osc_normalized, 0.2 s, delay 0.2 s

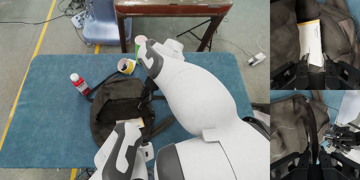R 447 -51 149, -59 44 -67, -78 -11 61, 10. L 313 13 84, 56 11 -82, -81 -15 -57, 29. Camera 222 -31 861, 39 1 -92, -2 -100 -2

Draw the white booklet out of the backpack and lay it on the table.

[0.000, 0.000, 0.002, 0.000, 0.000, 0.000, 0.99, -0.005, -0.007, -0.003, 0.000, 0.000, 0.000, 0.32]
